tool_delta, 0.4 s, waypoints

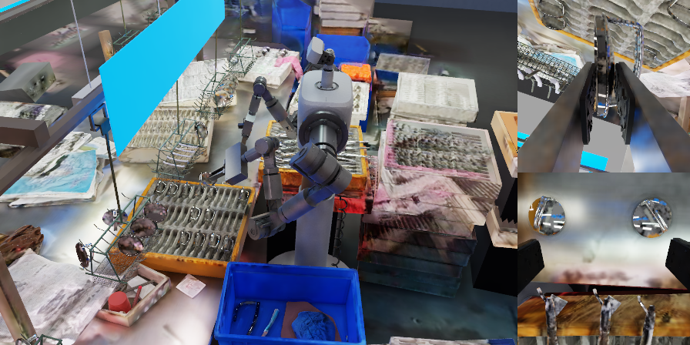R -77 1221 2067, -25 97 2, 15 2 99, 94. L -194 1098 1577, -78 60 17, 4 31 -95, 13. Camera 1520, 0 56 83, 100 0 0

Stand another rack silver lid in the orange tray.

L469577568477517443487
